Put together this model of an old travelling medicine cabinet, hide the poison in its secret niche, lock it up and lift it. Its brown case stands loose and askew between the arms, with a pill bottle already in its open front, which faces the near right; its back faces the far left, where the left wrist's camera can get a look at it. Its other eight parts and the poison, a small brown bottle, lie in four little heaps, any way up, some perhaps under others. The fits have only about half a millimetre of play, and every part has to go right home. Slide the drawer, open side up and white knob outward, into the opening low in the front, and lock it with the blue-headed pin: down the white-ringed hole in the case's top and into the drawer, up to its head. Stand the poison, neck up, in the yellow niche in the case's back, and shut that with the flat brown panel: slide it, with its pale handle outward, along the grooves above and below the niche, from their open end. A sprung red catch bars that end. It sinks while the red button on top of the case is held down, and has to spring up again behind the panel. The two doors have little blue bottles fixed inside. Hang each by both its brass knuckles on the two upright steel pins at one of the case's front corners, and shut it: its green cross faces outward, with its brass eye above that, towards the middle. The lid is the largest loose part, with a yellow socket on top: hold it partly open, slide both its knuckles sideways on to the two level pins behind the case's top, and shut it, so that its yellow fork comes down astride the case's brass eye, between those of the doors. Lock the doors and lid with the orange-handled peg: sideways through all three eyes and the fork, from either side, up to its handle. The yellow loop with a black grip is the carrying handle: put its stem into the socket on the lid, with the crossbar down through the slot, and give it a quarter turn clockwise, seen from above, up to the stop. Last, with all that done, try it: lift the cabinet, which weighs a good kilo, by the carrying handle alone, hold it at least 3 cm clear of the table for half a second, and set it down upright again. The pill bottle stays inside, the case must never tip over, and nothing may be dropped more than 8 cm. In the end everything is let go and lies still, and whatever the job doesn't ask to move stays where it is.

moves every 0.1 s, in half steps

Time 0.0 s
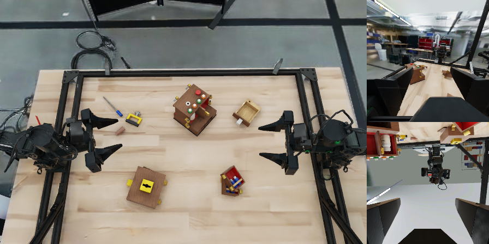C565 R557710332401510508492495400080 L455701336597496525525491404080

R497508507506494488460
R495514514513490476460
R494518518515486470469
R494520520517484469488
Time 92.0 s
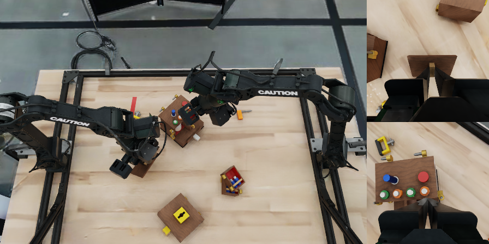C565 R509722368461589525574514566000 L467741326523595480450494414010

R479486515501502504500 L500498510493502489491
R477484518501502506500 L498500511494504491491
R479484517 L500500510494504491491
R483488514501502504500 L500498508494502491491
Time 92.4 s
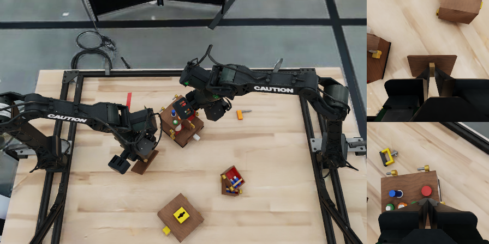C565 R505720372458587526574516565000 L467741328529593475448493415010

R484504510 L501498512493502487491
R488520509500500502500 L500498516490504482491
R488526511500502502500 L498498519487504480491
R490522509 L499498515490504484491
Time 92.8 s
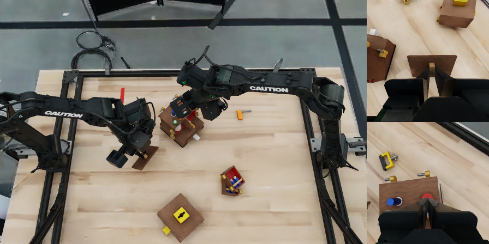C565 R502723374457586527574517565000 L467741331538587468446493416010

R495510503 L498498517490506482491
L500496525486506477491
L499498523487506478491
L499498521487506478491
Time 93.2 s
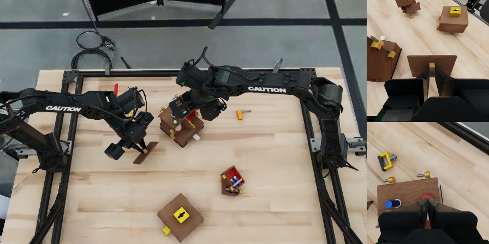C565 R502724374457586527574517565000 L467740335549577459442493419010

L497498523484506477491
L499498521487504480491
L499498521487506480491
L497498523484506477491
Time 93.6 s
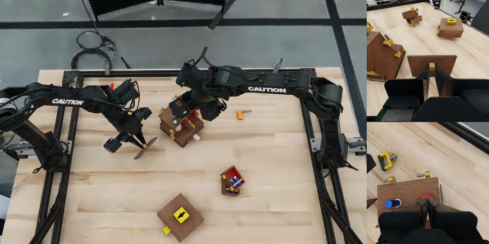C565 R502724374457586527574517565000 L467740340558564450439493421010

L499496523487506478491
L500498518489506480491
L498498519487504480491
L499496521487504480491
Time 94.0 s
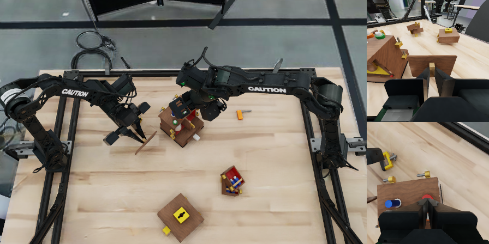C565 R502724374457586527574517565000 L467739344565550443436496423010

L499498513493504487491
L500498510493504487491
L499498513491504488491
L499496515491502486491
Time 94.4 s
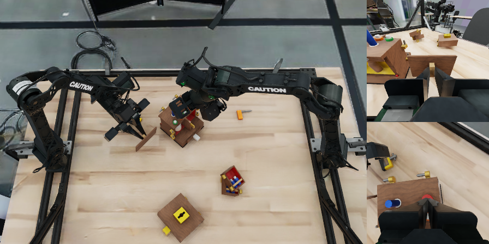C565 R502724374457586527574517565000 L467738347568540439434497425010

L501496514493502487491
L498498511491504490491
L500498508494502493491
L501500506497502495491
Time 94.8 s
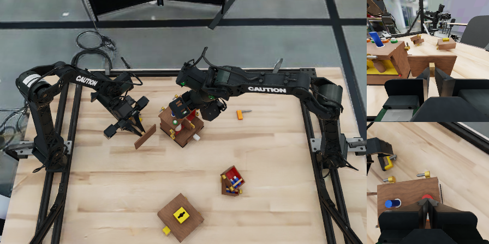C565 R502724374457586527574517565000 L467738349570533436433498426010

L503500505
L504498509499500496491
L504498509
L504500509499500496491
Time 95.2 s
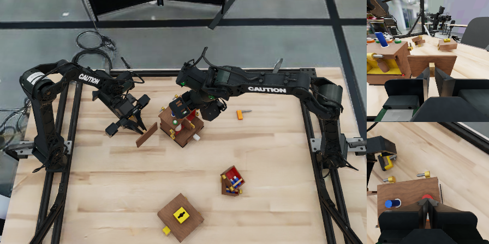C565 R502724374457586527574517565000 L468738350570531436433499426010

L504498507497502497491
L504498507497502497491
L506498507497500497491
L504498507497500497491
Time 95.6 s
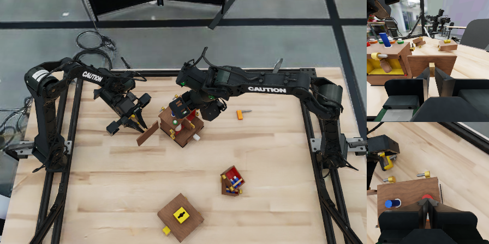C565 R502724374457586527574517565000 L469738352571528435432499426010

L504498509
L504498507499500496491
hold
hold
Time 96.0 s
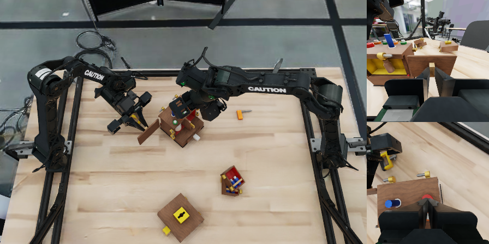C565 R502724374457586527574517565000 L470738353571526435432499426010

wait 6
R500504500 L500500502
R497508497500498502500 L502502501
R499508496 L502502501
R500506498
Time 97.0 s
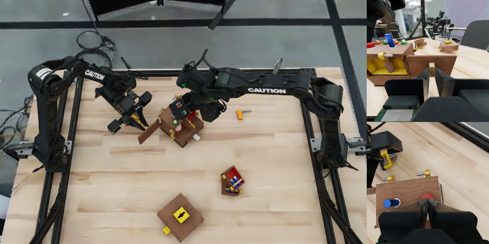C565 R502725373457586527574517565000 L470738353571526435432500426010

R500504500 L501500504500502498491
R500506500 L501498504
R500508500 L501500504
R500508500 L500500500
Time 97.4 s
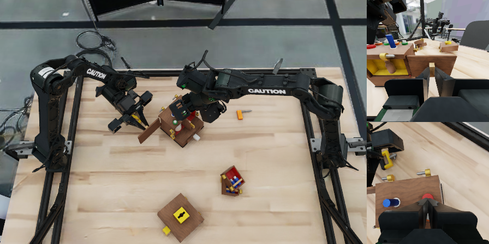C565 R502726373456586527574517565000 L470738354571525434432501427010

R500510500
R500508500
R500508500
R500508500
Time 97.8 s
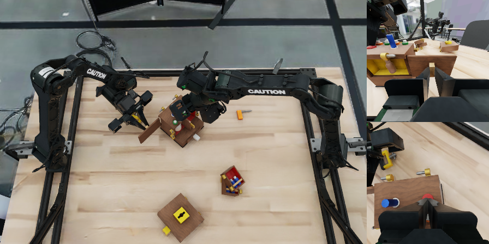C565 R502727373456585527574518565000 L470738354571525434432501427010

R500508500
R500506500
R500506500
R500506500
R502506500
R502506500
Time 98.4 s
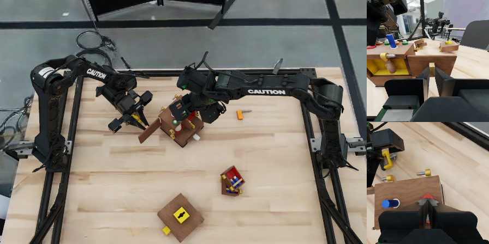C565 R501727373455585527574518565000 L470738354571525434432501427010

R500506500
R500504500
R502504500
R502506500 L500500498
R502506500 L502500500
R500506500 L502500501
R500504500 L503498503
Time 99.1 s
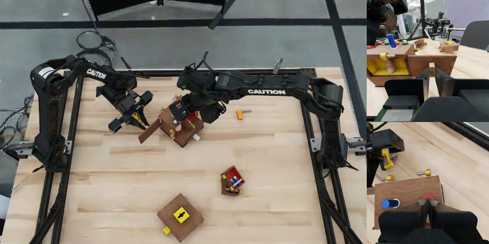C565 R501727373455585527574518565000 L471738354571526434432500427010

R500504500 L503500503
R502506501 L503500503
R502506500 L503500503
R502504500 L503500503
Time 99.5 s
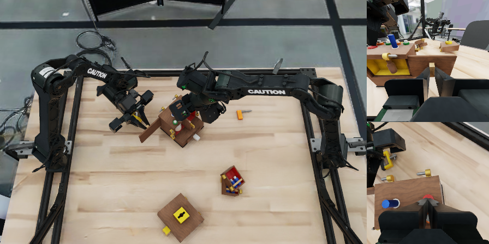C565 R501727373455585527574518565000 L471738354571526434432500427010

R502506500 L503502503
R500506500 L503500503
R502506500 L505498505
R500504500 L505500505
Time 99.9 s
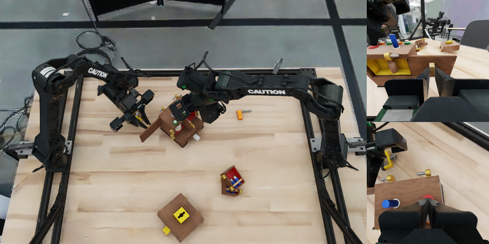C565 R501727373455585527574518565000 L472738355571526434432500427010

R500504500 L505500505
R500504500 L505500505
R502506500 L505500505
R502506500 L503498503
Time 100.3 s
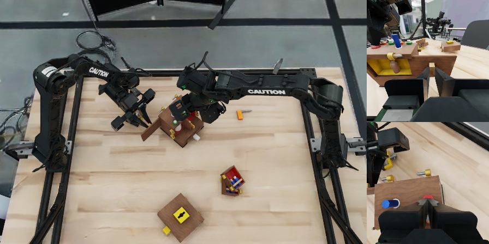C565 R501727373455585527574518565000 L472738356571526434432501427010

R502504501
R500504500
R500504500
R502506500
R500504500
R500504500
R502506501
hold
R501506498
R502504500
R500504500 L508500508
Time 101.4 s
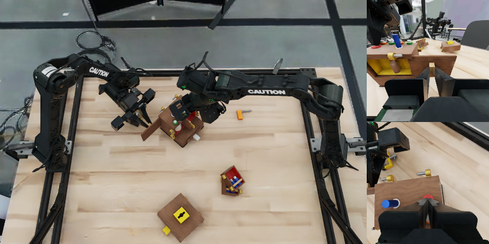C565 R501727373455585527574518565000 L473738356571526434432500427010

R500506500 L516500515
R500504500 L519500520
R502506500 L520498522
R502506500 L520498522
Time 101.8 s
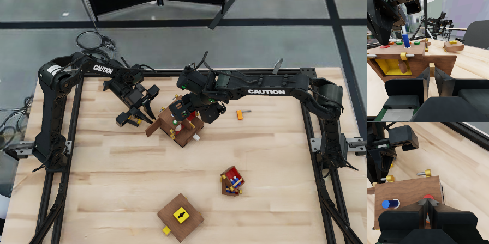C565 R501727373455585527574518565000 L476738360571526434432500427010

R502506500 L519500520
R502504500 L519498520
R502504500 L519498520
R502504500 L513498511
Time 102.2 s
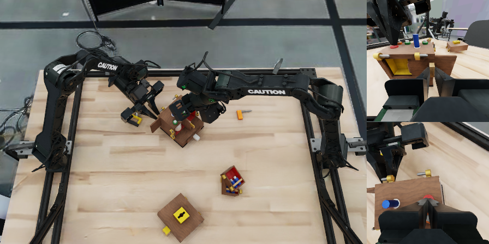C565 R501727374455585527574518565000 L480738364571526434432500427010

R502504500 L511500512
R500506500 L514500515
R502504500 L511498514
R502504500 L511498512
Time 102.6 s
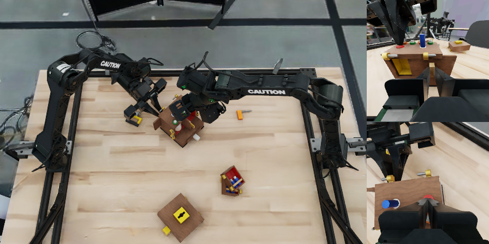C565 R501727374455585527574518565000 L482738367571526434432500427010

R502504500 L511500512
R502504500 L511500514
R502504500 L508498508
R500504500 L508500506
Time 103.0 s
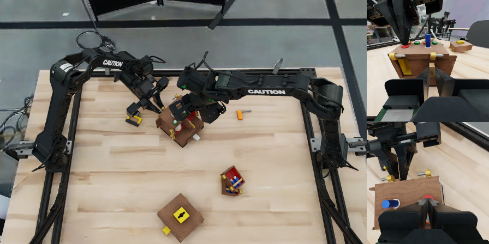C565 R501727374455585527574518565000 L484738369571526434432500427010

R500504500 L508500506
L509500510
L506498509
L506500507
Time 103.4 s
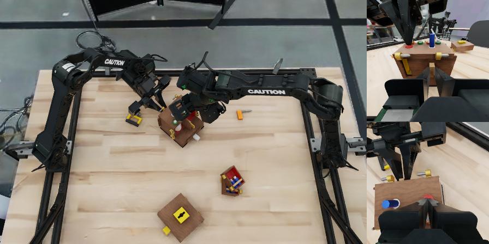C565 R501727374455585527574518565000 L486738371571526434432500427010

R502504501 L505500503
L503500505
R500504500 L505500505
R502504500 L506500507
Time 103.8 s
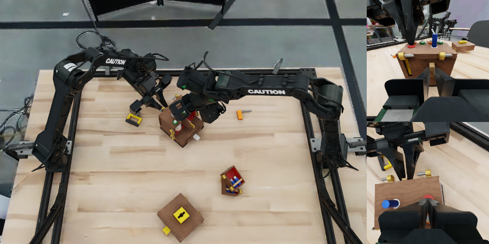C565 R501727374455585527574518565000 L487738372571526434432500427010

L506498507
R500504500 L506500507
R500504500 L506500507
L503500505
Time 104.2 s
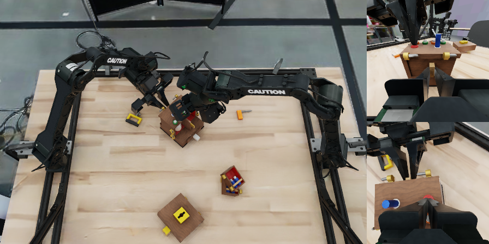C565 R501727374455585527574518565000 L488738373571526434432500427010

L505500503
L503500505
L503500505
L503500505
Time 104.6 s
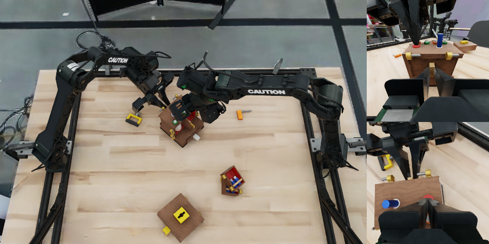C565 R501727374455585527574518565000 L489738374570526434432500427010

L502500501
hold
R501504498
hold
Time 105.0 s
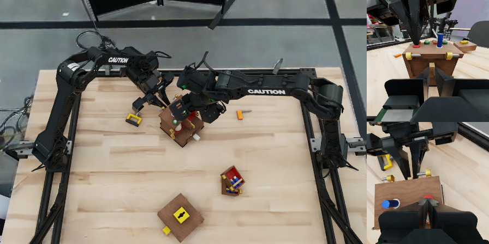C565 R501727374455585527574518565000 L489738374570526434432499427010

R500504500
R500504500
R502504500
hold
R502506500
R500504500
R502492500 L500500502500500498514
R502478500 L500500500500500498507
R502482500
R500480500 L492500508
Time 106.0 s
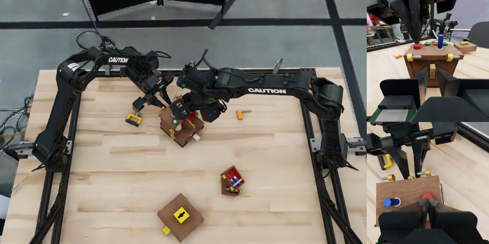C565 R502725373457586527574517565000 L489737374571525434432500427017

R498478500 L481496515
R498472500 L475494518
R500472500 L477492518
R500482500 L486496511
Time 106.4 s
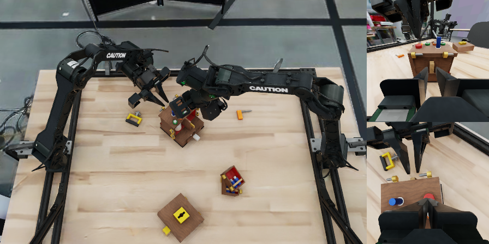C565 R502721373457586527574517565000 L485735378571525434432501427016

R498490500 L491490498500496502500
R498496500 L491484488501492504500
R498496500 L489478486503490503500
R498496500 L489478488502492501500
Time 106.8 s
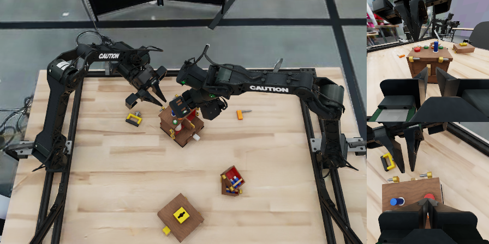C565 R502721373457586527574517565000 L483732376574527438436500423016

R498494500 L489476488502492501500
L492486492
L496486491500494502540
L498484484500492502540
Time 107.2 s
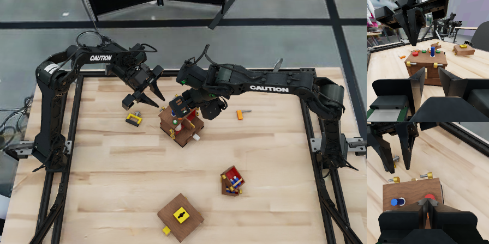C565 R502721373457586527574517565000 L482728374576528442439500421038

L495480481501490504540
L495480481501490504532
L495480481502492501520
L495480481500490502508
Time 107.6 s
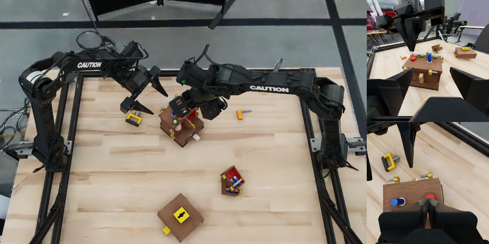C565 R502721373457586527574517565000 L481724370579530447444501417078

L497480480502490501500
L497488488500494502500
L499490488500494502500
L498484484502492501500
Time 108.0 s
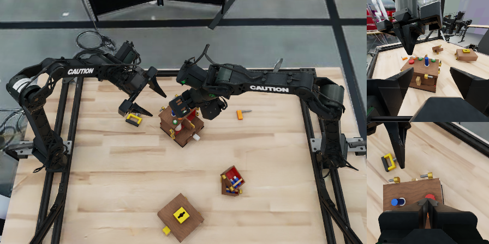C565 R502721373457586527574517565000 L481720367581532452449501414078

L499482478501490504500
L499482480501488504500
L501482477500488502500
L501482477502490501500
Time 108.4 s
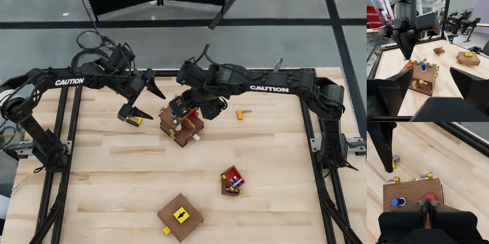C565 R502721373457586527574517565000 L481716363584534458456501410078

L499482480503490503500
L499488486502492501500
L500490484500492502500
L503488479500490502500
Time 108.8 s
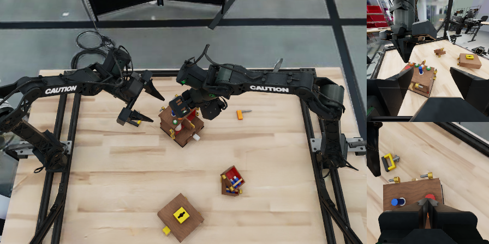C565 R502721373457586527574517565000 L481713359586536464461502408078

L503486477501488504500
L503486477501488504500
L503484477501488504500
L505484476502490501500
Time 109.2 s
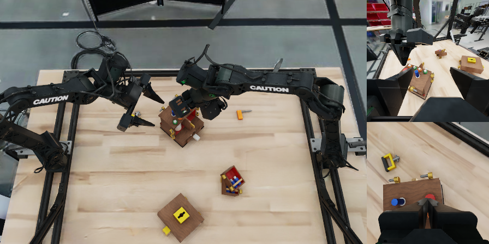C565 R502721373457586527574517565000 L482710355588539471468502405078

L504488481502492501500
L504490481500490502500
L505492478501488504500
L509492475501486504500
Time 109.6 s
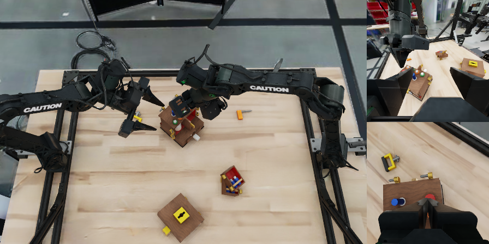C565 R502721373457586527574517565000 L483708350589541478475503403078

L509490475503486503500
L507490476500488502500
L507488476500488502500
L509494477501486504500
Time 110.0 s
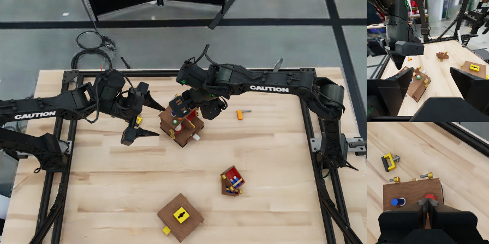C565 R502721373457586527574517565000 L485706345589543486483505402078

L513494476503486503500
L515498476503486503500
L515496476501488504500
L515498476501488504500
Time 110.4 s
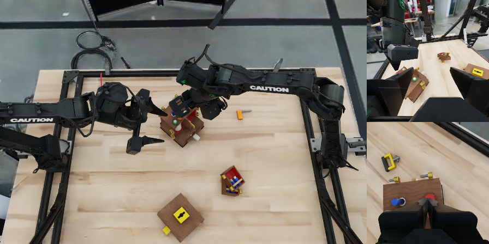C565 R502721373457586527574517565000 L488705340589546495491507401078

L512498481501488504500
L513502478503488503500
L516504480503486503500
L517506477501488504500
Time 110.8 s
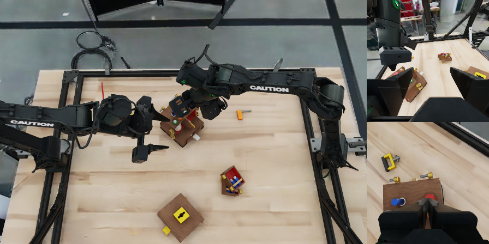C565 R502721373457586527574517565000 L490705336588548504500509400078

L518504479500488502500
L520504479502488501500
L519506477503488503500
L513504487501490504500
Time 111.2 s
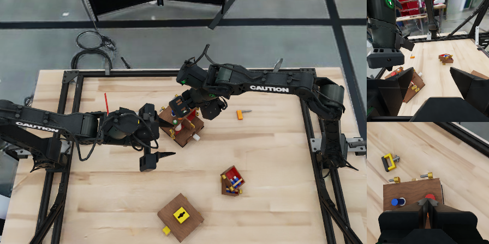C565 R502721373457586527574517565000 L494706332586549512508510401078

L513506487501492504500
L517510484501492504500
L520512479500490502500
L518512481501488504500
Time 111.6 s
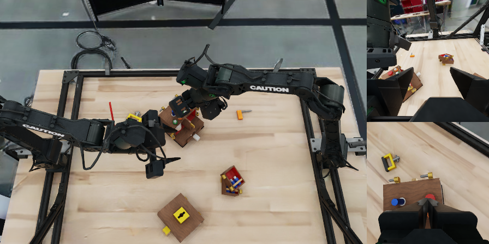C565 R502721373457586527574517565000 L497708328584551517513511402078

L521510483503488503500
L521510483503490503500
L521512483503490503500
L513506487500494502500
